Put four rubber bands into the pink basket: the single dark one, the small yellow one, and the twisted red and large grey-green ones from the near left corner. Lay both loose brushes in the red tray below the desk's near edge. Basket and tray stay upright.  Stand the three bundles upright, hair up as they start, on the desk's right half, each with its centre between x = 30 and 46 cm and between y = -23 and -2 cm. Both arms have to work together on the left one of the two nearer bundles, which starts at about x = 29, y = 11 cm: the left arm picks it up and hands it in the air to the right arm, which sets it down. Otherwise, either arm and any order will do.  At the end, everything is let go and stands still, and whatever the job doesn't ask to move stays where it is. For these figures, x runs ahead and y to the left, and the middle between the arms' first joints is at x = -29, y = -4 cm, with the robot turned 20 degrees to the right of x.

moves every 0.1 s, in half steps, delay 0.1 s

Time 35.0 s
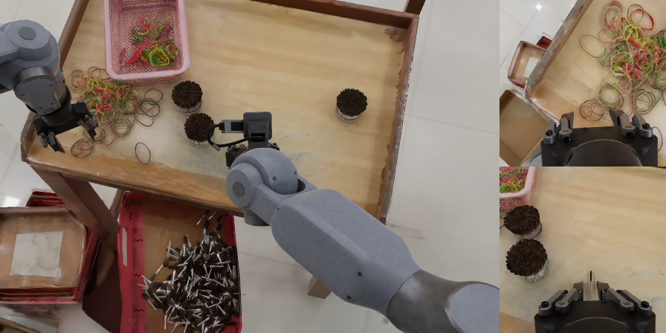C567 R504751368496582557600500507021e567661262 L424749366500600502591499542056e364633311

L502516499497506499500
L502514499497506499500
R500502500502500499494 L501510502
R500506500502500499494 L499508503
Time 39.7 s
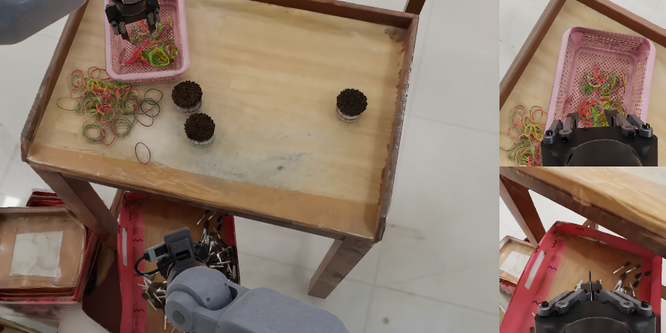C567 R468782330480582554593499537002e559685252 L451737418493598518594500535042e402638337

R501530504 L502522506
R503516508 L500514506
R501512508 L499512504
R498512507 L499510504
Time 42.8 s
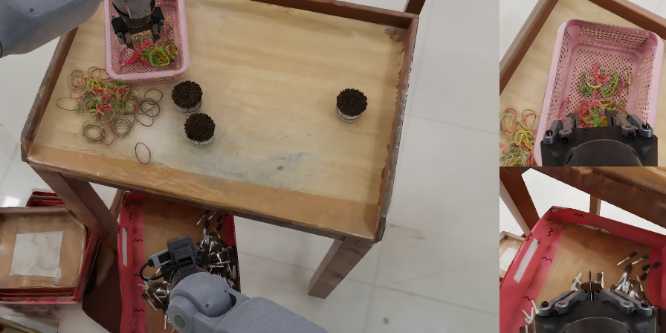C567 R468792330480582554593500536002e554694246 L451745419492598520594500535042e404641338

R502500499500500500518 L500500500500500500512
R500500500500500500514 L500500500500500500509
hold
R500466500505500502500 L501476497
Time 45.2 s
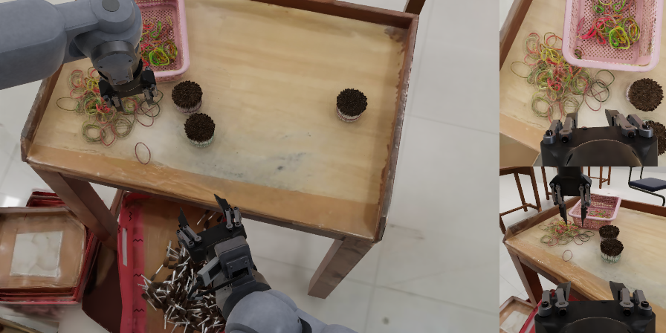C567 R483732334467553578592500539065e585678227 L452737378497599512597500526043e381633327

R551478505508498506510 L502522457497502499500e492490494
R574476510510500505500 L501530442496506499500e492490494
R550484508507500502500 L500516464
R545484507507500502500 L501516472496502499500
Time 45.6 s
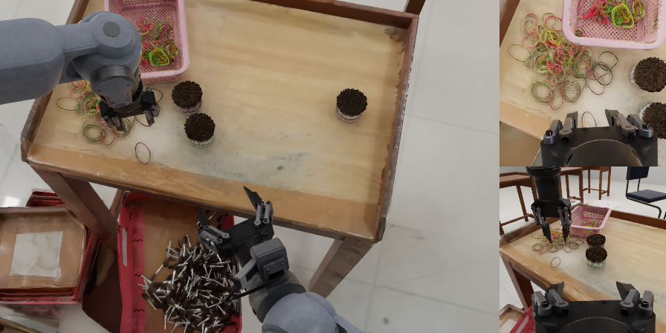C567 R493727335465547581592500540080e590674219 L452741370497599511597500524043e380632326

R554480508510500505500 L502522476
R572480512510502503500 L500528470497502499500
R552488509505500502500 L500520477
R541486507505500502500e508496469 L498514484498502501500
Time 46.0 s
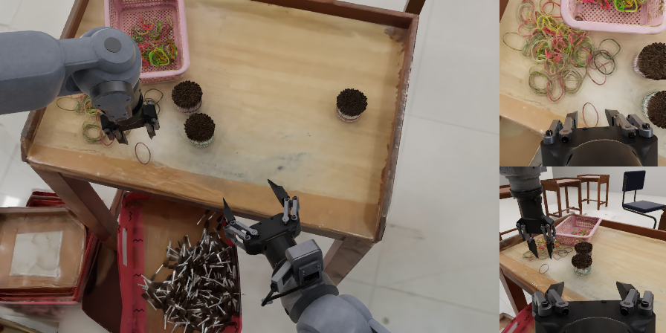C567 R503723336463541583592500540080e594670213 L453745366498599510597499523043e379633326

R538488505507500502500e506500468 L500512489
R538492505 L500512489
R531496504503500501500 L502510489
R525494504 L503510490498504501500
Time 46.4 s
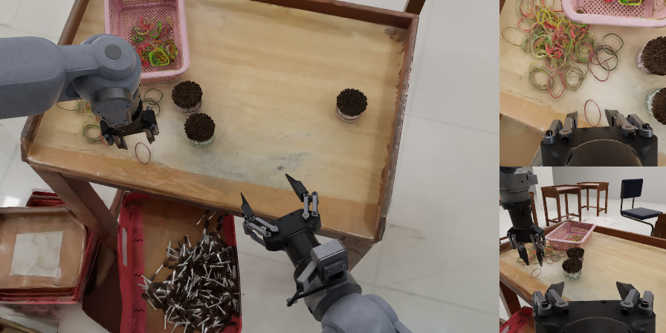C567 R510721338462538585591500541080e596669208 L452747365498600510597499523043e379633326

R522496503503502501500 L503508490
R518494502 L502506493
R515498501503500501500 L502506493
R516498503 L502506493
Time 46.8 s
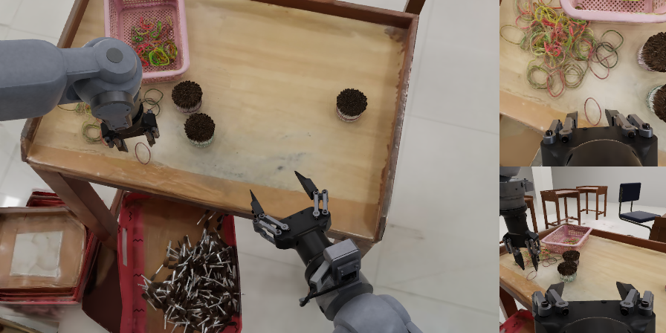C567 R513719338462536585592500540080e596667206 L452748364498600509598500522043e379633326

R518498504503500501500 L504508492e506492504
R513496502 L504506492e506492504
R509500501 L502502495
L503500497
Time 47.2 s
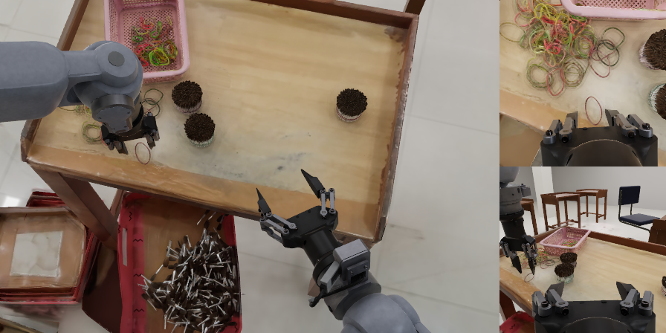C567 R515719339462534586591500540080e597667205 L452749363498600509598500522043e380633326

L503500497
L503500497
L503500497
L503500497
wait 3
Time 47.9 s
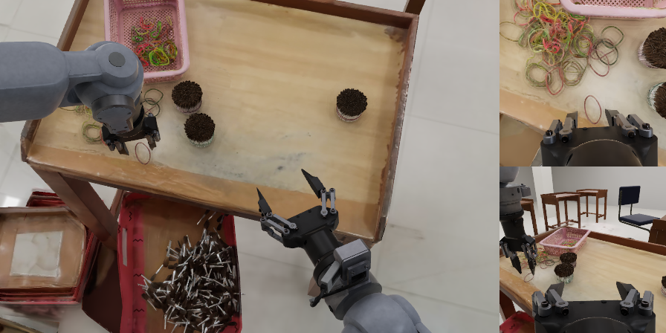C567 R516719339462534586591500540080e597667205 L452749363498600509598500521043e380633326

L502506499
L503512501
L503516501497500499500
L498516501
L498512501
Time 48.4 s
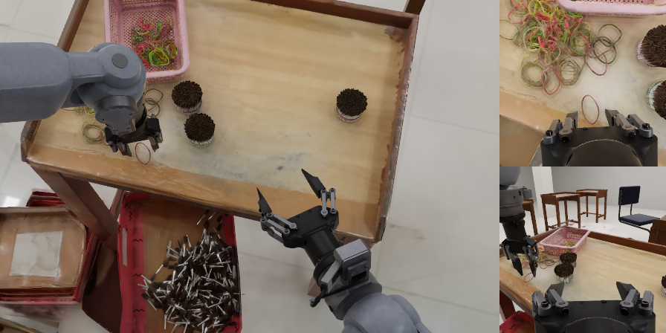C567 R516719339462534586591500540080e597667205 L454751363499600508598499521043e381633327

L498510501
L498506501500498500494
L496504501501498502494
L496504501501500502487
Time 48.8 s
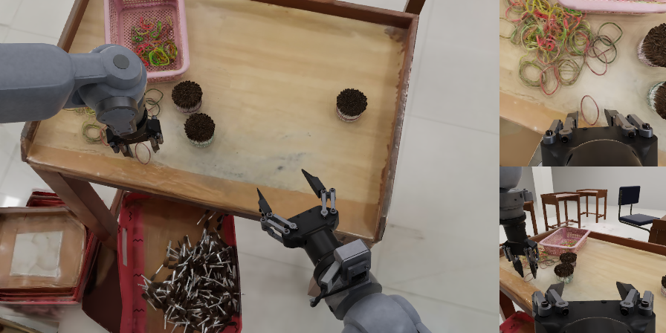C567 R516719339462534586591500540080e597667205 L454752363499600508598499521040e382633327

L496504499500500500487
L493504498500500500487
L491504499501500502487
L493502498501500502487
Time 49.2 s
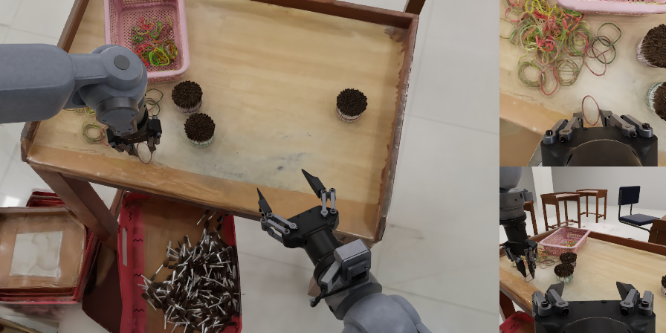C567 R516719339462534586591500540080e597667205 L454752363499600509598499521026e382633328

L493502498498500501494
L494502500498498501494
L494502500500498500494
L494502500501498502504
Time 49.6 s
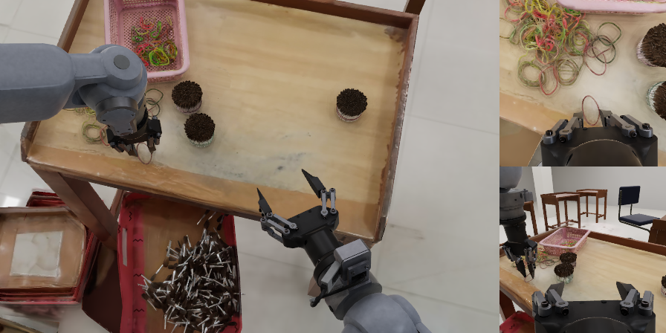C567 R516719339462534586591500540080e597667205 L454752363499600508598499521026e382633328

L494504500
L496502499
L497502499
L497502499
L496502499
L496502499
L497502499
L497502499
L496502499
L496502499
L497502499
L497502499
L496502499
L496502499
L497502499
L497502499
L496502499
L496502499
L497502499
L497502499
L496502499
L496502499
L497502499
L498474518
L498446537503500501500
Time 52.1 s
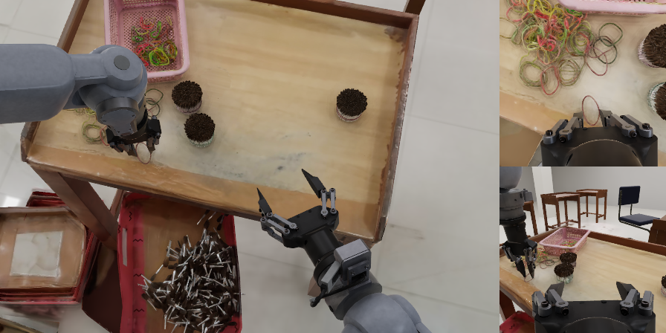C567 R516719339462534586591500540080e597667205 L453751363498600508598500522026e382633328

L503424573508500499500
L501420587508500499500
L501438587506498500500
L503458580506498500500
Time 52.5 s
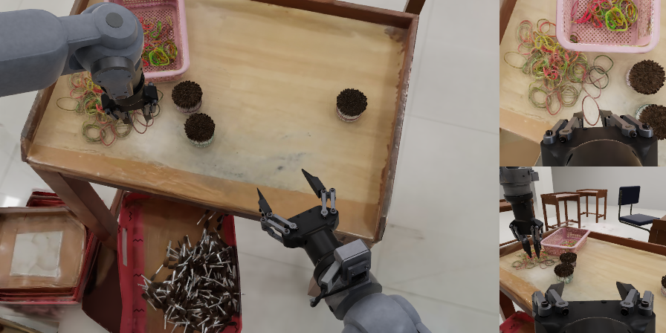C567 R516719339462534586591500540080e597667205 L453738375498599511598500521026e382631328

L501470574
L498480547
L501488551503498501500
L499494562503500503500
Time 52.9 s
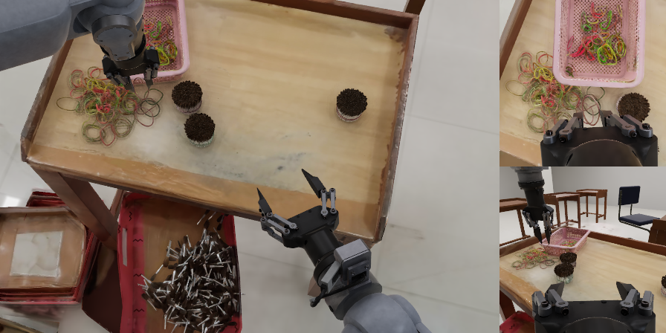C567 R516719339462534586591500540080e597667205 L454733388498599513598499521026e385631330

L500490578
L498492554
L498496554504498499500
L500498566504498499500
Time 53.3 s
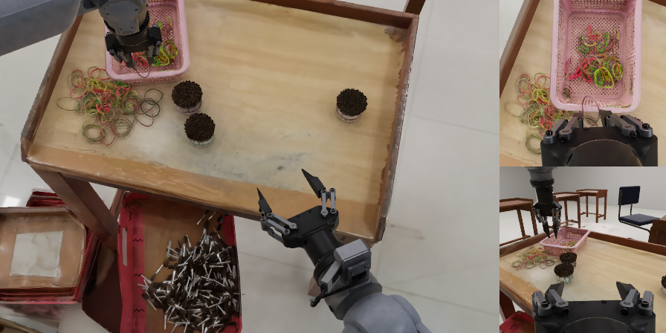C567 R516719339462534586591500540080e597667205 L454732399497599515598500521026e391631333

L499500579504498501500
L497500552
L495502551503498501500
L498506565504500501500
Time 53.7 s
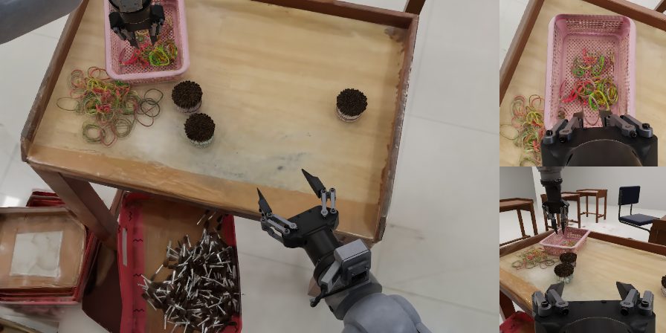C567 R516719339462534586591500540080e597667205 L455732411497599517598500521026e398632336

L498508577e550524516
L493506551e533524509
L495522534503496501500
L497532527
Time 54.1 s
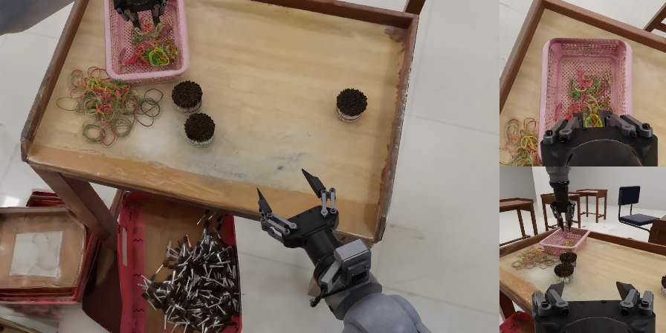C567 R516719339462534586591500540080e597667205 L455733422496598519598499521026e406635339

L499538522503500501500
L493530522
L492520513
L494518506
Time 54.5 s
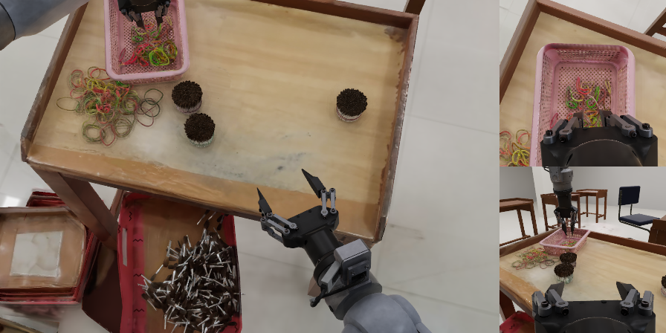C567 R516719339462534586591500540080e597667205 L455739426496598521598500521026e410638340

L495518504
L496520501
L496516501503500501500
L496516501
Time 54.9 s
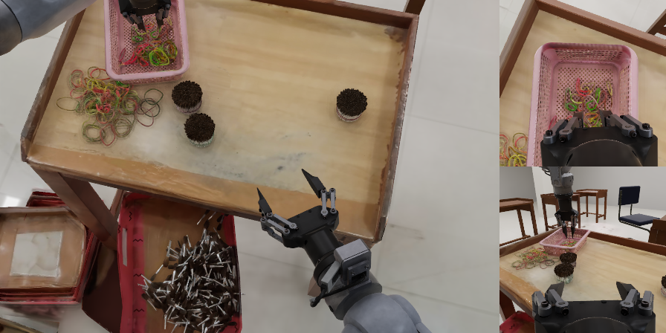C567 R516719339462534586591500540080e597667205 L455742427496598521598500521026e412640340

L497518499
L494514500
L496506501
L496502501
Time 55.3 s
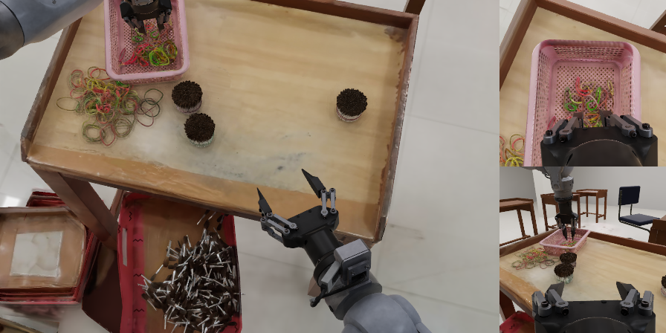C567 R516719339462534586591500540080e597667205 L455745427496598522598500521026e412640340

hold
hold
L498500501500500500514
L498500501500500500512
L498500501500500500509
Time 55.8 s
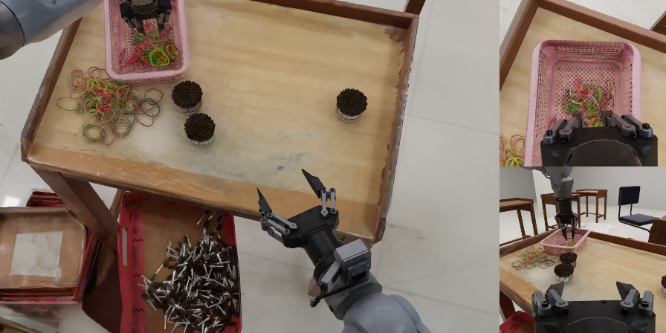C567 R516719339462534586591500540080e597667205 L455745427496598522598500521032e412640340

hold
L499472498500508500500
L501442496498514501500
L513428470500522500500
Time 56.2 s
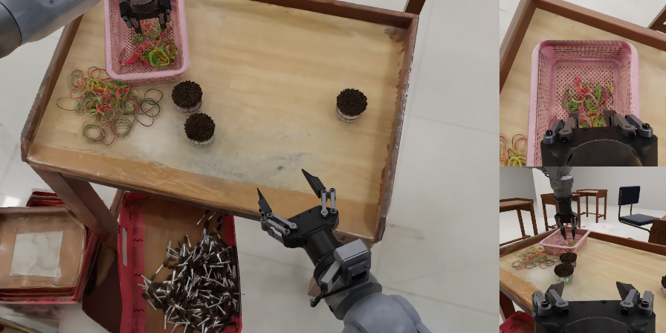C567 R516719339462534586591500540080e597667205 L455742426496598521598500517037e410639340

L530432442500530500500
L537462425497528499540
L538484429497522499540
L529498432498518501532
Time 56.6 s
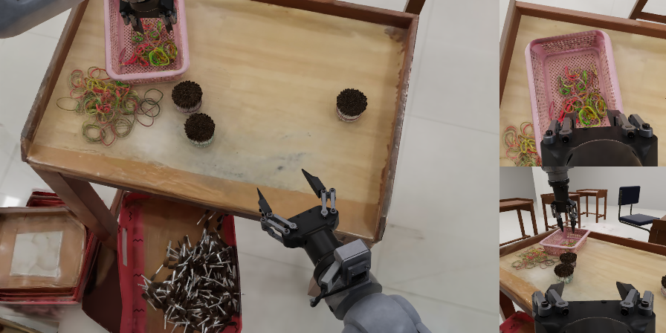C567 R516719339462534586591500540080e597667205 L460731415500598520600500500057e401633337

L530496434500518500514
L529496432500518500505e478480491
L527498433498518501500e485478493
L529498432498518501500
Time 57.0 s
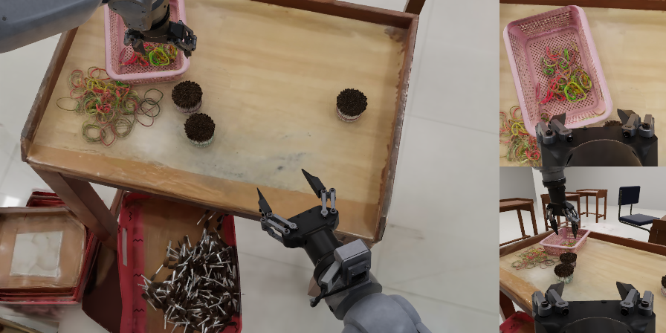C567 R516719339462534586591500540080e597667205 L466731402502598520599500488080e396631335

L529498432498516501500
L528498435500516500500
L530500434500516500500
L528502430498514501500
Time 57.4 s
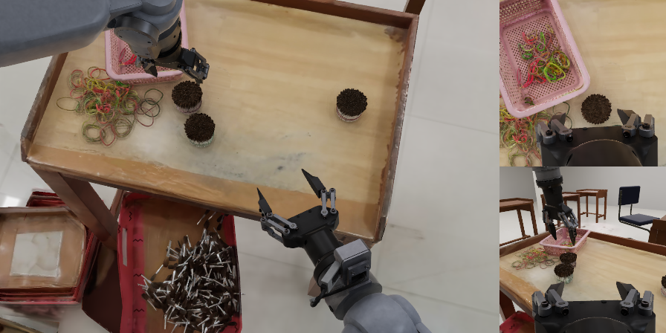C567 R516719339462534586591500540080e597667205 L472731389504598519597500477080e394630335

L528502435498512501500
L514500463500508500500
L511506471500510500500
L511510473500510500500
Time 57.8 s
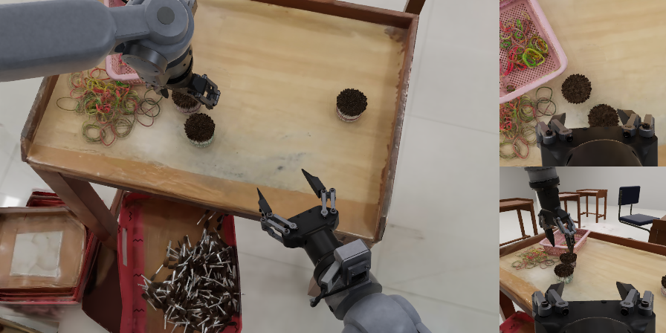C567 R516719339462534586591500540080e597667205 L477732379506598518595500469080e393630334

L513512466498510501500e505490502
L511512473498510501500e508488504
L509506484500508500500
L506508492500506500500
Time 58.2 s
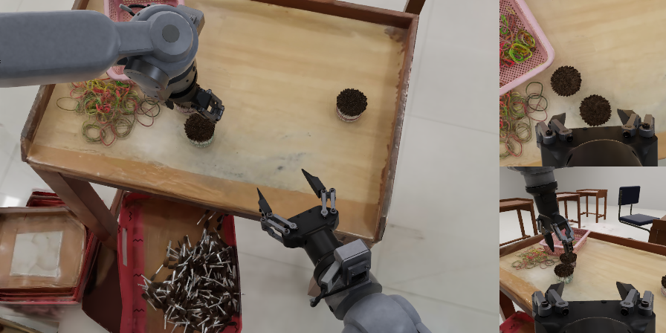C567 R516719339462534586591500540080e597667205 L479734373507598516593500463080e394629335

L504512494500506500500
L502516495498508501500
L502516495498508501500
L501514497500506500500
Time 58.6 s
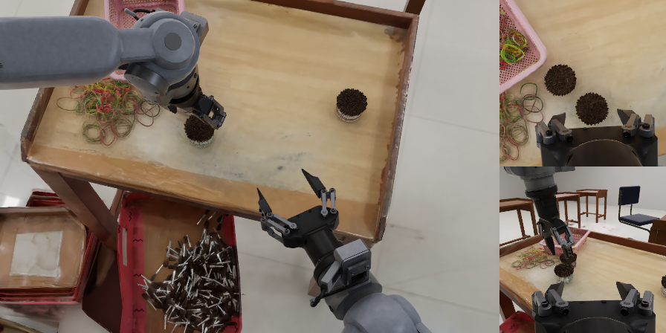C567 R516719339462534586591500540080e597667205 L480736372508598516591500458080e395629335

L501514496500506500500e510488503
L501508496e510486503
hold
L501498504
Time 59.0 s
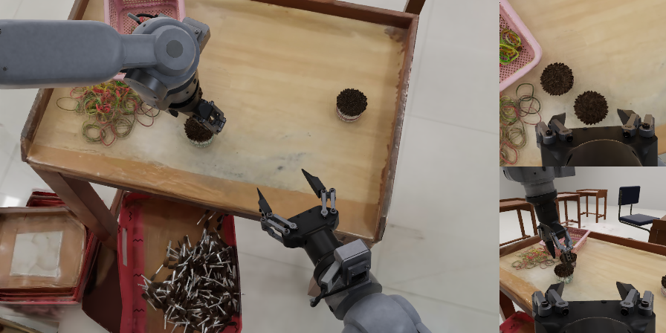C567 R516719339462534586591500540080e597667205 L480738371508599515589500455080e396628335

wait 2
L501512504
L502522506
L501526502
L499520503
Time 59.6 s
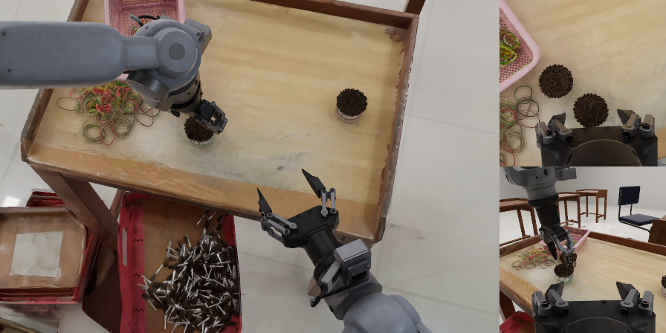C567 R516719339462534586591500540080e597667205 L480741372508598516589500455080e397628336

L501516502500498500494e515490505
L499516504500498500494e517488507
L499514504501500502489
L500514506501500502492
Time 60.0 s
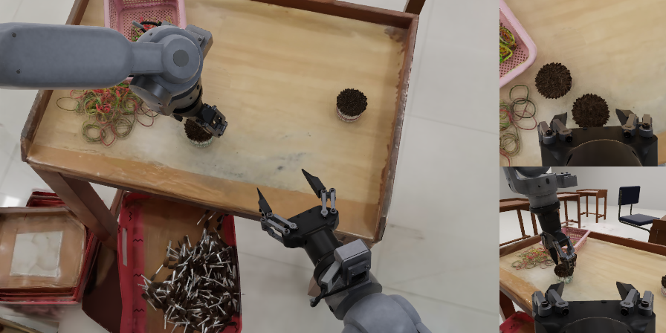C567 R516719339462534586591500540080e597667205 L480744373508598515590500456075e399628337

L501512502500500500495
L498508501500500500487
L498504501500500500487
L498502501500500500487
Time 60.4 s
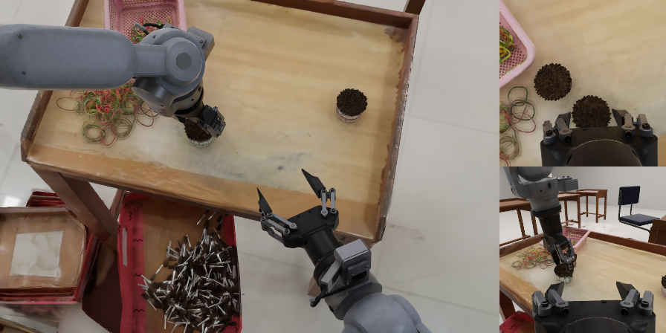C567 R516719339462534586591500540080e597667205 L481746373508598516589500455062e400628337

L498502501500500500487
L498502501500500500487
L498502501500498500487
L498500501500498500487
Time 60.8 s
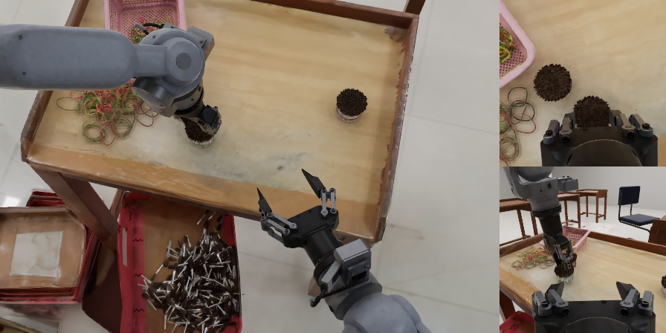C567 R516719339462534586591500540080e597667205 L481746373508598516589500455049e400628337

L497502499500500500494
L497502499500500500494
L497502499500500500494
L497502499498500501504
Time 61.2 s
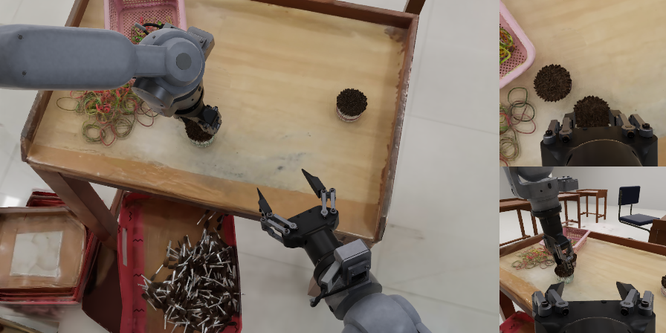C567 R516719339462534586591500540080e597667205 L481746373508598516589500455049e400628337

hold
hold
hold
hold
